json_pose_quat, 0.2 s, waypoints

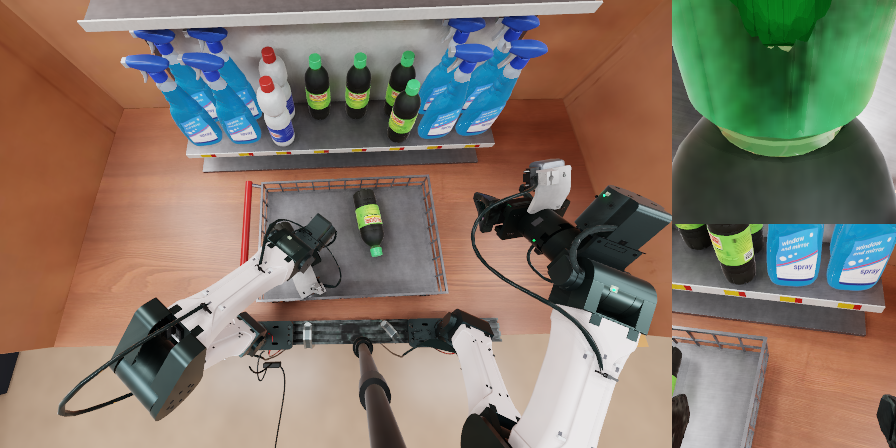R 269 -291 313, 81 12 -58, 15 -99 0, 93. L 193 144 67, 15 18 -97, -46 88 9, 64. Camera 64 27 792, 30 1 -95, -2 -100 -1
{"right": {"position": [0.269, -0.291, 0.313], "rotation": [0.036, -0.886, -0.065, -0.457], "gripper": 0.093}, "left": {"position": [0.193, 0.144, 0.067], "rotation": [0.095, -0.233, 0.966, 0.068], "gripper": 0.064}}

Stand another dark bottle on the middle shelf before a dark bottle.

{"left": {"position": [0.207, 0.133, 0.124], "rotation": [0.117, -0.240, 0.963, 0.037], "gripper": 0.023}}
